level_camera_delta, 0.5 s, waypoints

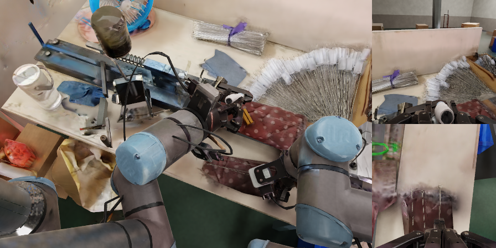R 233 688 148, 0 100 -1, -28 -1 -96, 1. L 108 537 314, 61 46 64, 73 -2 -68, 29. Camera 764, 0 91 42, 100 0 0

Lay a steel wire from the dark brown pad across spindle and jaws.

R542405521500500500499 L500500500500500499501
